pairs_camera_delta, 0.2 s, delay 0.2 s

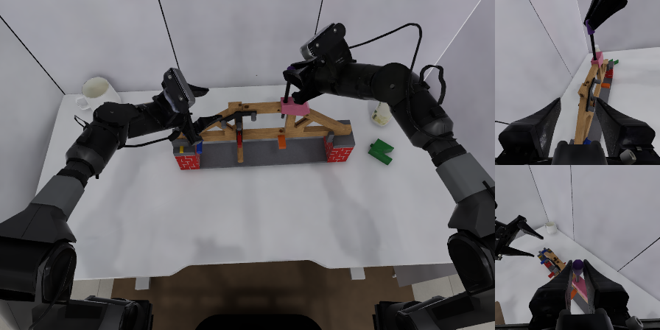R 92 -186 633, -64 -30 71, 68 -66 32, 17. L -83 -129 684, 71 -29 64, 45 89 -10, 59. Camera 834, -2 -44 -90

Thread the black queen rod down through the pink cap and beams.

R: position x=-1 y=+8 z=+14 rotation rx=-0.4 ry=+0.0 rz=-0.5 grip=-17 | L: position x=+0 y=+0 z=+0 rotation rx=+0.0 ry=+0.0 rz=-0.1 grip=+1
